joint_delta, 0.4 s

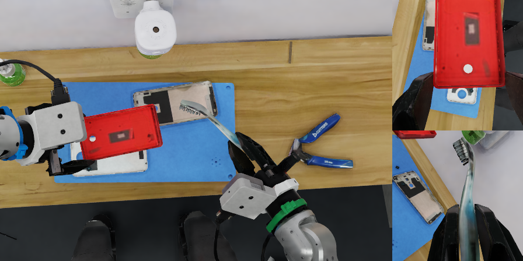R joints 15 -37 14 -45 -20 20 17, 247 -93 198, 80 51 -32, 57 -48 66, 15. L joints -34 63 -20 -20 -18 42 -67, 250 131 180, 14 -60 -79, -97 -23 0, 65. Camera 144 9 864, 18 -6 -98, 1 -100 6

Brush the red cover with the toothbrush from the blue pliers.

R443508667468310538488485 L500500500500500500500459
